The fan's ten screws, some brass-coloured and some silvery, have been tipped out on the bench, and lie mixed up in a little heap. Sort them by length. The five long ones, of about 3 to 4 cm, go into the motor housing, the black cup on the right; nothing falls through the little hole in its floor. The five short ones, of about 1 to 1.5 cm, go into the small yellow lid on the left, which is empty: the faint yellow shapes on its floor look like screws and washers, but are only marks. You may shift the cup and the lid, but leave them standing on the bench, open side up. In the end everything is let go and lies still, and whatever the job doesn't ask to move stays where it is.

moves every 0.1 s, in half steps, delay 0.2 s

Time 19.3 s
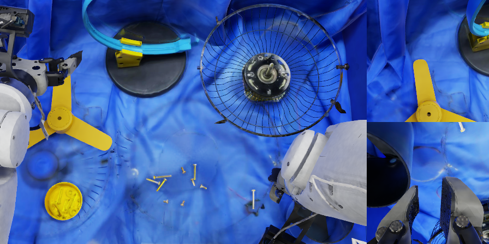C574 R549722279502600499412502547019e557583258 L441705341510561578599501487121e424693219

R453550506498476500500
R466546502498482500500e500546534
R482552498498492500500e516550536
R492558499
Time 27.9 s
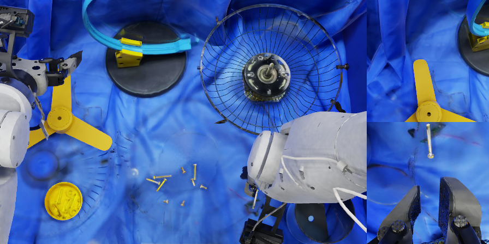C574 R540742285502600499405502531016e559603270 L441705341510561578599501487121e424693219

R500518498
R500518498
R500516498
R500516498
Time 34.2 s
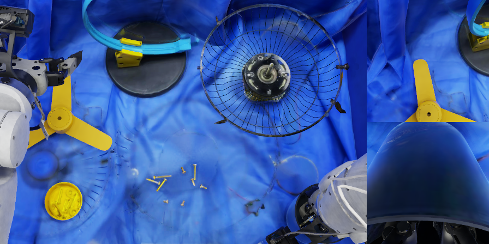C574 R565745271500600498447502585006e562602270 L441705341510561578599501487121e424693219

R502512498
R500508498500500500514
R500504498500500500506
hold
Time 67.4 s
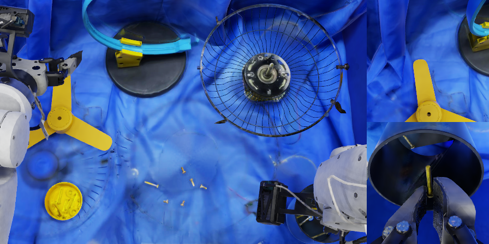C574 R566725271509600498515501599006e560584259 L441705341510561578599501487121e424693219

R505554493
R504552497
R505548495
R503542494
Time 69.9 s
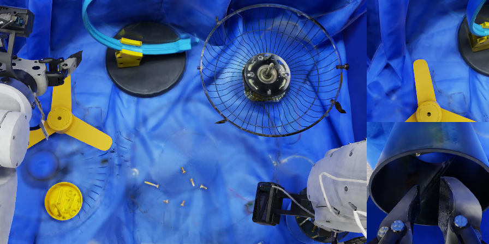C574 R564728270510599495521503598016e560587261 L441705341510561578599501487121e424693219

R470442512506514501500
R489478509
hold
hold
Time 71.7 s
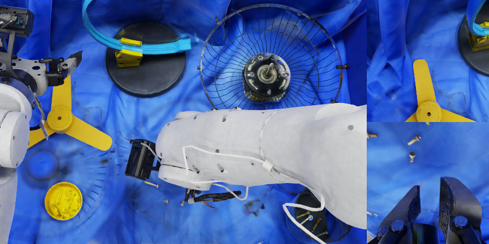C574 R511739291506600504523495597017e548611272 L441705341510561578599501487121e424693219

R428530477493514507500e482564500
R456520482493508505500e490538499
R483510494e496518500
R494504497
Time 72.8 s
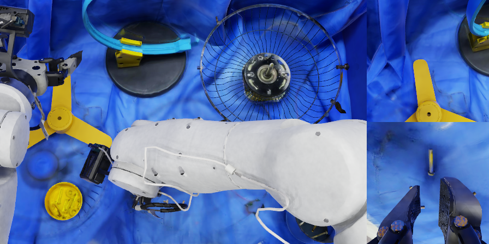C574 R489748286499600498534502594017e542630273 L441705341510561578599501487121e424693219

R502526502500498500500
R502522500
R502520500
R500514500
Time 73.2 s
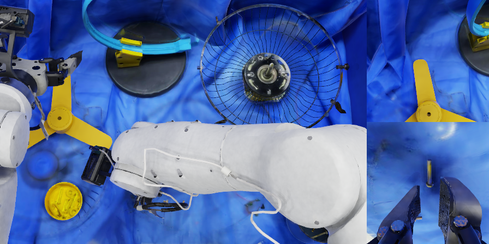C574 R489753287499600498532502595017e541633272 L441705341510561578599501487121e424693219

R500510500e488498497
R500506500500498500484e490494497
R502502502502498500484
R505502505502500500493
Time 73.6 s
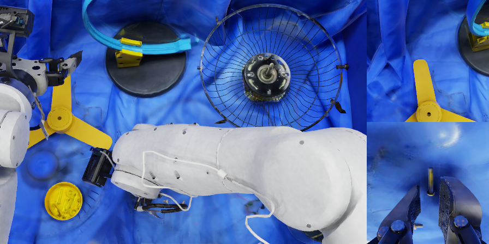C574 R488755286498600498532503595016e540635272 L441705341510561578599501487121e424693219

R506500503500500500495
R506500503500500498495
R506500503500502498495
R504486502
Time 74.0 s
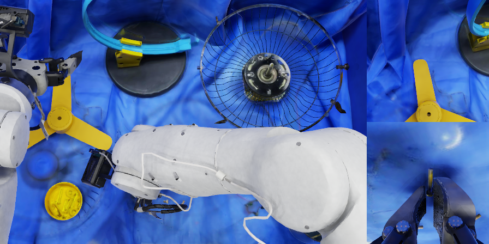C574 R488755286498600498531503595006e539634272 L441705341510561578599501487121e424693219

R502468502
R501440504
R501420506
R507398507
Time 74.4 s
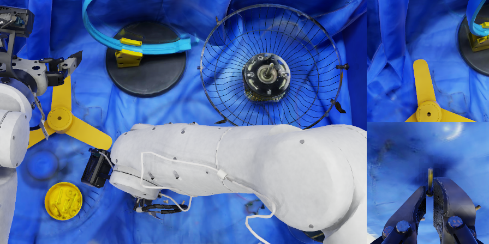C574 R489751286499600497532503595006e540631272 L441705341510561578599501487121e424693219

R513384506
R528380503504498500495
R538382499
R528430499
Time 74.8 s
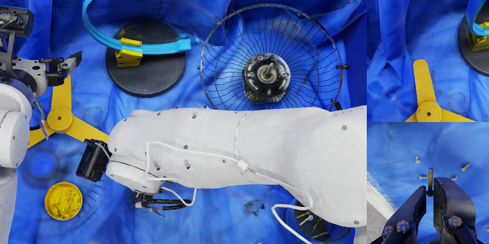C574 R491732285499600497531503595006e546616272 L441705341510561578599501487121e424693219

R509474505e520486499
Re510504503
hold
hold
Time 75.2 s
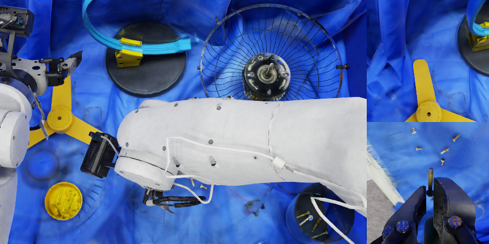C574 R495720286499600499531501595006e552606271 L441705341510561578599501487121e424693219

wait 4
R510504499e504498500
R543512497499500496495e506486497
R587522497497502490495e509472491
R627524498498506484495e514458484
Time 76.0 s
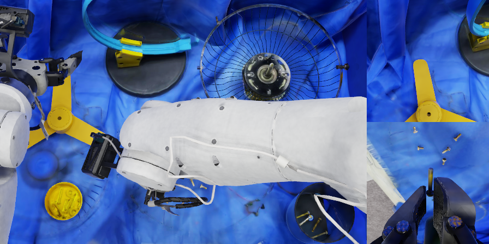C574 R496721285499600498531502595006e553606271 L441705341510561578599501487121e424693219

R660520492496510481495e517448478
R681512484494516481495e520442472
R688500477494524483495e522440468
R680488466496530485495e522442467
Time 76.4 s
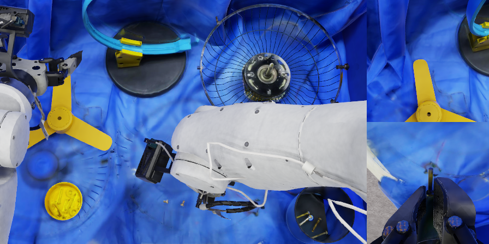C574 R517725283507600495534502594006e555599268 L441705341510561578599501487121e424693219

R660478460495532489495e521446464
R630474458497532494495e516454468
R595476467500528496495e513464473
R557484479500518498495e508478483
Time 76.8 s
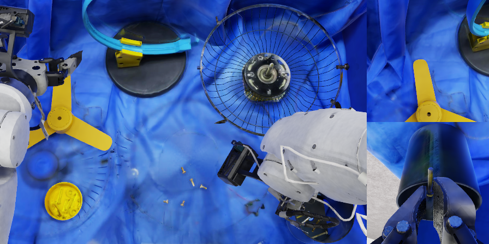C574 R555724274515598487553503584006e560588262 L441705341510561578599501487121e424693219

R523492493500508500495e503490492
R506496501
hold
hold
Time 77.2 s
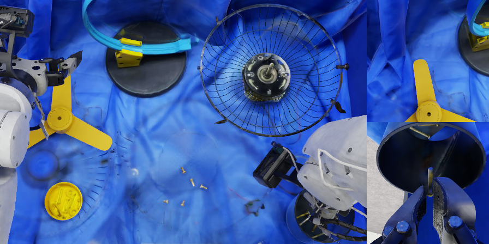C574 R565722270515598485562502578006e561584259 L441705341510561578599501487121e424693219

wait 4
R502522498
R507546495
R511566489
R514574488
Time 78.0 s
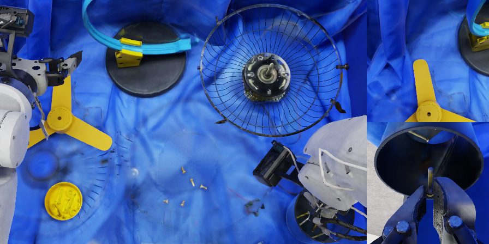C574 R565724271514598486562502578006e561586260 L441705341510561578599501487121e424693219

R509562489
R509552489
R509552491
R507548493
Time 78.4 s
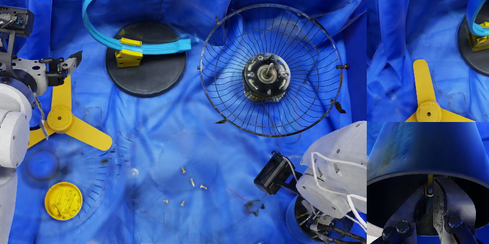C574 R567735269514598486562502578006e561595267 L441705341510561578599501487121e424693219

R503542494
R500532498
R500528498
R502518500
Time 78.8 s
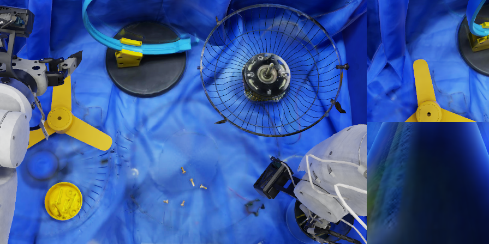C574 R568744268514598486563502578006e561604271 L441705341510561578599501487121e424693219

R502512498
R500508500500498500514
R500504500500498500506
hold
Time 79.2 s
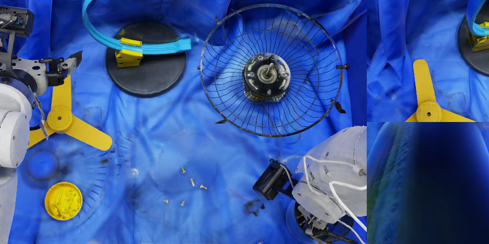C574 R568747268514598486562503578007e561607272 L441705341510561578599501487121e424693219

hold
hold
hold
hold
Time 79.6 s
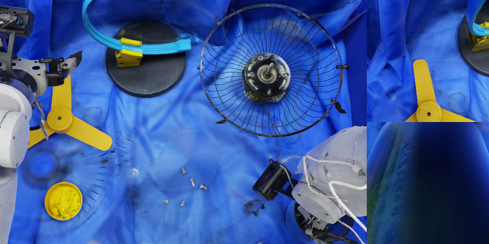C574 R568748268514598486562503578012e561607272 L441705341510561578599501487121e424693219

R500494500
R500486500
R500470500
R500458500
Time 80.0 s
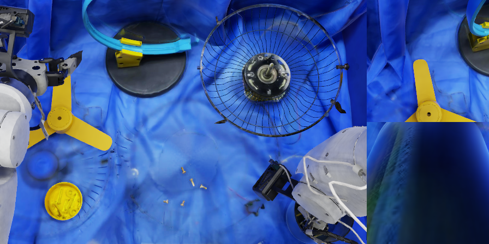C574 R568747268514598486562503578012e561606272 L441705341510561578599501487121e424693219

R493440507 L500500500500500500460
R489430511 L500500500500500500460
R486426514 L500500500500500500460
R486426514 L500500500500500500460
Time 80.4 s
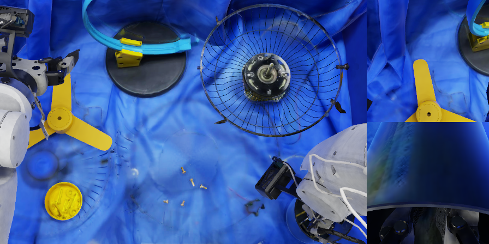C574 R568738268514598485562503578012e561598268 L441705341510561578599501487099e424693219

R484426514 L500500500500500500460
R484424514 L500500500500500500460
R489452511 L500500500500500500471
R495456509506508501507 L500500500500500500484
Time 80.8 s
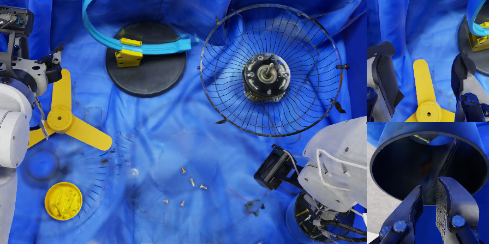C574 R565724270514598485562503578012e561586261 L441705341510561578599501487039e424693219

R498448502508516503507 L500500500500500500495
R499438508511522507512
R499440510513528510508
R500442512513530510515
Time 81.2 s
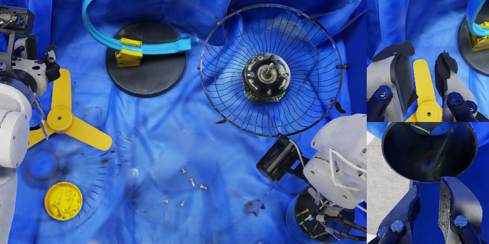C574 R564714271512599488568501574019e563578253 L441705341510561578599501487017e424693219

R500446514511526507511
R500462512507518505507
R501472510507514505500
R501474508505514505500
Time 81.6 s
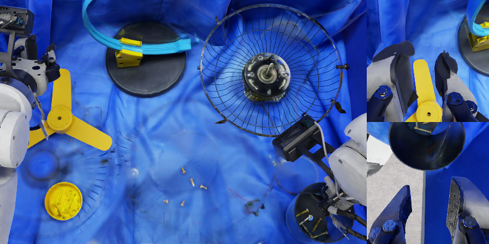C574 R564703273504600494580500560034e569570243 L441705341510561578599501487017e424693219

R501474508505514505500
R501478508503510504500
R501484504502508502500
R500488504502508502500
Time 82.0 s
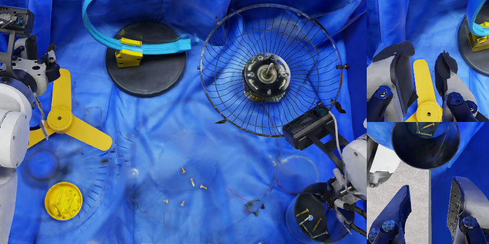C574 R564699275501600497585501552035e571568238 L441705341510561578599501487017e424693219

R499486506504508502500
R501484506504508502500
R501484506504506502500
R500490504
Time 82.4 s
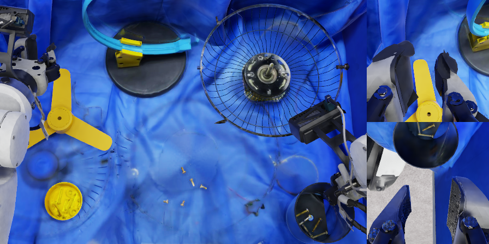C574 R564696276499600499588502548035e573567236 L441705341510561578599501487017e424693219

R498496502
R498498498
hold
hold
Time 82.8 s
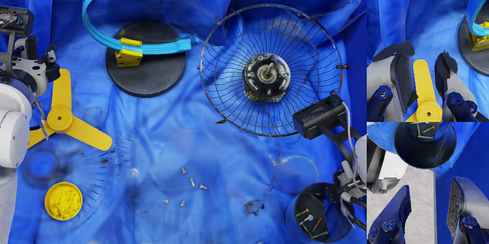C574 R564695276498600500589502546035e573566234 L441705341510561578599501487017e424693218

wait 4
L517514492496502501500e504502499
L562550471487508504500e517506494
L623596439474518511500e536512486
L673626403464526514500e551516480
L701626374462532517500e560516475
L706608354466536518500e562514471
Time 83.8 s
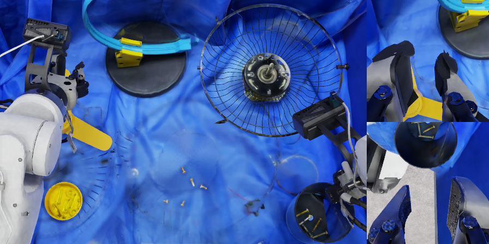C574 R564695276498600500589502546035e573566234 L457717333512570570598505479017e428694217

L694582347474534517500e560510469
L665556355480530516500e554508470
L630534377484526512500e543504475
L578516423491516507500e528502485
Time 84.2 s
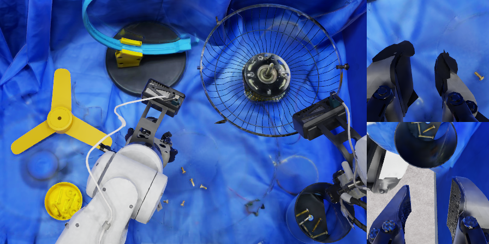C574 R564695276498600500589502546035e573566234 L494736306514585551590511457017e439697212

L530508467496506501500e511500493
L505504491
L499502496
hold
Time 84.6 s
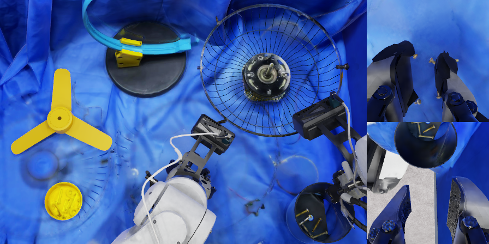C574 R564695276498600500589502546035e573566234 L508739293516588545584512448017e445697209

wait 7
L506498501e497500508
L520492500499502496500e487496527
L534486498497506492500e471492551
L535484494493506491500e459484571
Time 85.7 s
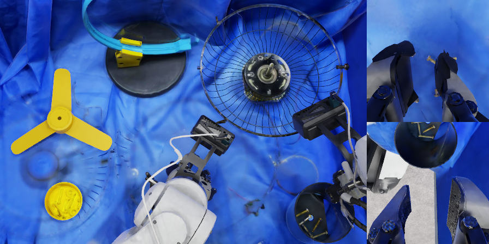C574 R564695276498600500589502546035e573566234 L509739292516588544585510448017e444697211

L526490489489506495500e451476585
L508496485486504498500e449466588
L490504483483502504500e449460584
L475508487485498508500e455460573
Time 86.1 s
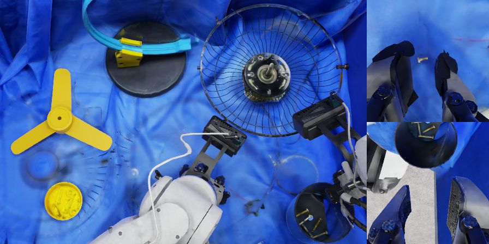C574 R564695276498600500589502546035e573566234 L516738288524591535584499445017e436694223

L471508492487496508500e465464556
L476506497493498505500e478476533
L488500502e490488515
L498498504
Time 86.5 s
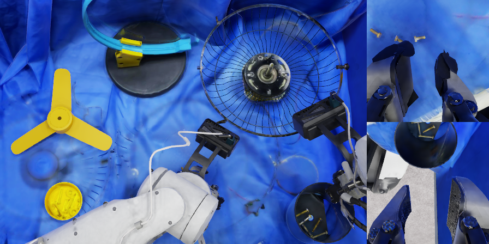C574 R564695276498600500589502546035e573566234 L512739284520595524585495448017e428687236

L503496504
L503498504
L503498504
L503498504
L503498504
L503498504
L502498502
hold
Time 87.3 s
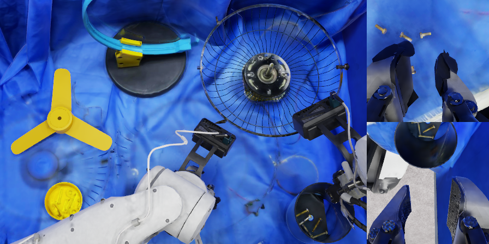C574 R564695276498600500589502546035e573566234 L510740284520595524585496448017e427686237

Le491482523
Le482464544
L495500505e479452556
L495498507e483450554
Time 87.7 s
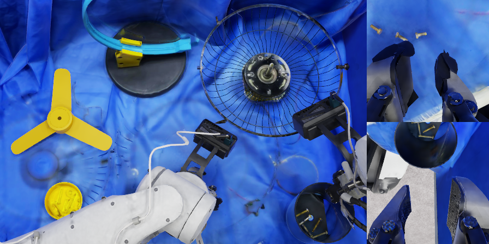C574 R564695276498600500589502546035e573566234 L511740284521595523585494448017e426684240

L495498507e487446553
L495498507e492444551
L493500507e494442550
L493500509e498440546
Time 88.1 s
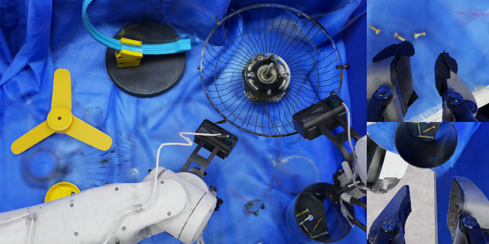C574 R564695276498600500589502546035e573566234 L512740283521595523585494448017e422674250

L493498509e502438545
L493498509e507436543
L495498509e511436540
L497498508e518436536
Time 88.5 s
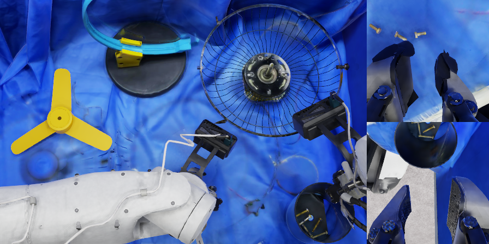C574 R564695276498600500589502546035e573566234 L511740284521595523585494448017e422662260

L497498508e520436533
L495498507e525436529
L497498506e529434528
L497498506e533434524
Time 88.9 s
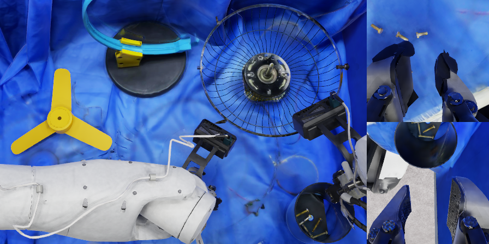C574 R564695276498600500589502546035e573566234 L511740284520595523585494448017e425649267

L497498506e536436521
L497498506e538438517
L499498506e543440513
L499498506e545440510
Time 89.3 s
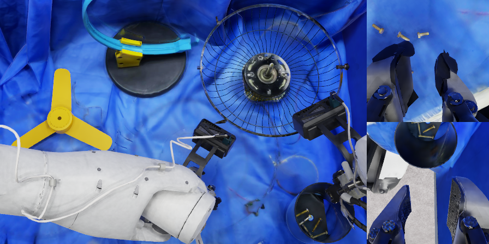C574 R564695276498600500589502546035e573566234 L511740284520595523585495448017e432636271

L497498506e548442506
L497498506e550444502
L497498506e553446498
L497498506e555448493
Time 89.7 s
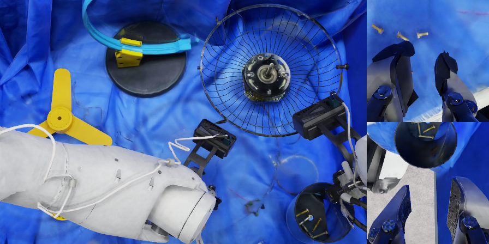C574 R564695276498600500589502546035e573566234 L511740284520595523585495448017e441625273

L497498506e556452491
L498498504e552460488
L498498504
L498498504
